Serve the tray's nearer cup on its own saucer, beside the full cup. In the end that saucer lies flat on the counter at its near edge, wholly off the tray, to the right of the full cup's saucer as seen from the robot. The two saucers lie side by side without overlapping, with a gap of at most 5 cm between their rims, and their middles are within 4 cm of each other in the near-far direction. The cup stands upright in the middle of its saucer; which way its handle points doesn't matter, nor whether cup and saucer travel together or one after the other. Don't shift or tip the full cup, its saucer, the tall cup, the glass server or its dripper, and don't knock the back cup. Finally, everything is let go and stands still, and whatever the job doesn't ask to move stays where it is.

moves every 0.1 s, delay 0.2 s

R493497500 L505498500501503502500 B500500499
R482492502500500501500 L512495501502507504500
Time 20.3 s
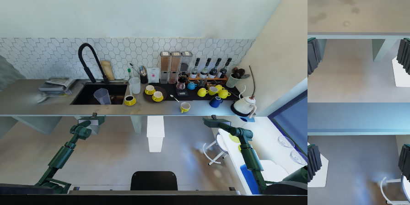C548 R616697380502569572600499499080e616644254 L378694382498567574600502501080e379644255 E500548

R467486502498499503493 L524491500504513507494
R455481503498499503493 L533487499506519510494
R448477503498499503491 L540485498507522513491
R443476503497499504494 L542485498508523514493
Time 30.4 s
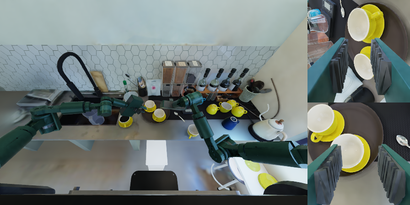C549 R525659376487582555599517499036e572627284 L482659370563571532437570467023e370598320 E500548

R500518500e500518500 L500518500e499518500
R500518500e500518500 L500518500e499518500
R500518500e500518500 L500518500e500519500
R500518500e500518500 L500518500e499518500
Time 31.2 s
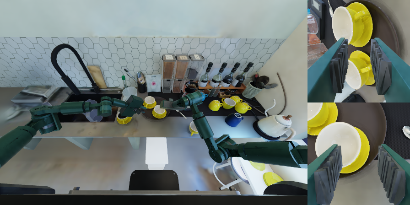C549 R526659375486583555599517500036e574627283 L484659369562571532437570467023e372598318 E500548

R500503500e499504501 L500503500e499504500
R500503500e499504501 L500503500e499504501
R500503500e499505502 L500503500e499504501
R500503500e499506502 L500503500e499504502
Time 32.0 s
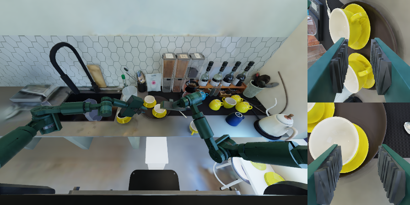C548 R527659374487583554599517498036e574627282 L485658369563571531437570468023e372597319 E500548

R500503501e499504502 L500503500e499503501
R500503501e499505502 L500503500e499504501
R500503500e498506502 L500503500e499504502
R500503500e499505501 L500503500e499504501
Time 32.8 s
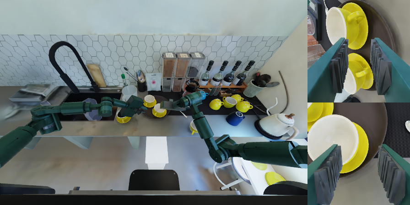C549 R522661376487583554599517499036e569629284 L479661370563571532437570467023e367600320 E500548

Re498505502 Le498503502
Re499503501 Le499502501
Re500501500 Le499501500
Re500501500 Le499501500
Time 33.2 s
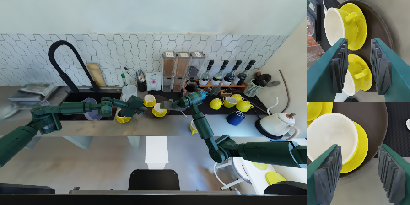C549 R522661376487583554599517499036e569629284 L480660370563571532437570467023e367599320 E500548

Re500500500 Le499500500
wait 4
R498507504500500501500
R495512509501500502500
R492520514502500503500
R490525517502500504500e514502509
R493525517e513499513
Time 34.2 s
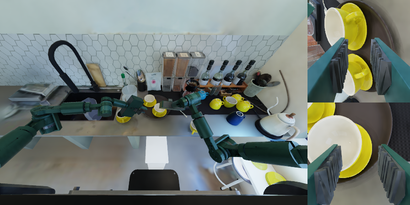C549 R520664380484581556598519500036e570629286 L480660370563571532437570467023e367599320 E500548

R496523517
R496519514
R496515511
R498508506
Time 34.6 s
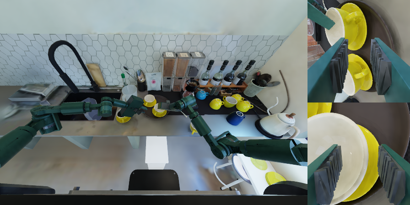C549 R517674385482581556598521500036e573628288 L480660370563571532437570467023e367599320 E500548

R500502502e505500505
Re505500504
hold
hold
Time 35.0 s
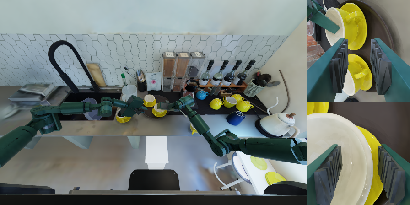C549 R517676388482580557598522500036e573627290 L480660370563571532437570467023e367599320 E500548

hold
R502501498500500500490
R503501496500500500489
R502501498500500500468
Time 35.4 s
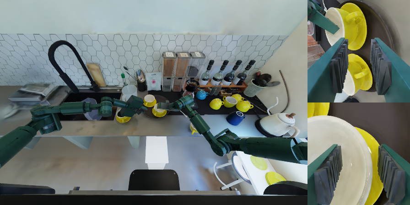C549 R517676388482580557598522500034e573627291 L480660370563571532437570467023e367599320 E500548

R501500500500500500472
R500500500500500500481
R500501499500500500489
R500501500500500500489
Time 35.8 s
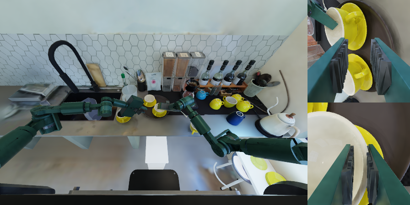C549 R517676387482580557598522500011e574627290 L480660370563571532437570467023e367599320 E500548

R500500500500500500489
R501493500
R500487500
R501475499
R501465498e504495511
R506469487501493500490e520503507
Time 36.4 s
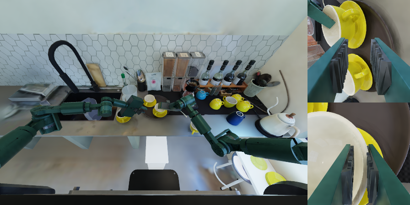C549 R518672386483581556598521500011e576628291 L480660370563571532437570467023e367599320 E500548

R513477477501486500490
R521489464500480500490
R525495455500477500490
R525498455499478500490 L504507503
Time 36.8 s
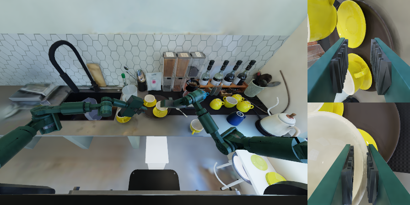C549 R521661379474580554597521514011e584629292 L480660370563571532437570467023e367599320 E500548

R523498459499479500490 L508515506
R517498472500485500490 L513524508
R511500482500491500490 L516530510
R505500492500496501490 L515526508
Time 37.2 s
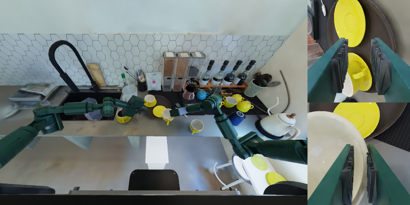C549 R530660361459581542587521544011e604634289 L481664373562571532437570467023e370600320 E500548

R502500497 L512520506
L506510503
L502503500
hold
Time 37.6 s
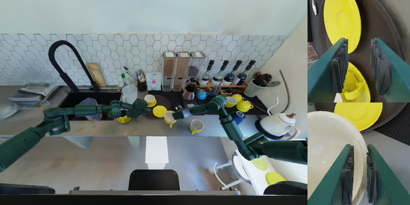C549 R532659358456581540585522549011e609634288 L486674376562571532437570467023e378603320 E500548

hold
L505504500
L509508501
L515513501
L518515501
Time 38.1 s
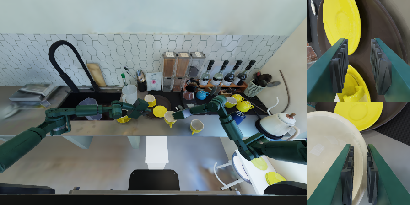C549 R532659358456581540584522549011e609634288 L488675376562571532437570467023e380604320 E500548

L518514500
L517513501
L514509502
L511504502
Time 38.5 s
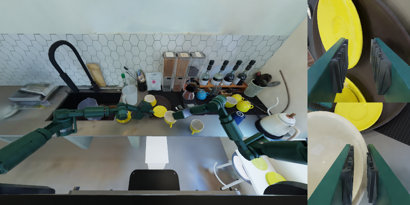C549 R532659358456581540584522549011e609634288 L495682377562571532437570467023e389605320 E500548

L509502503
L508502504
L505501502
hold
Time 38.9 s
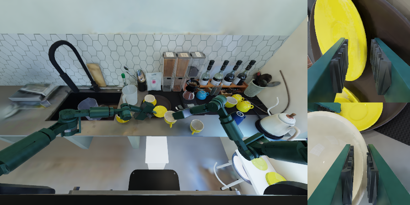C549 R532659358456581540584522549011e609634288 L498683378562571532437570466023e394605320 E500548

hold
hold
L500500500501500500477
L500500500501500500477
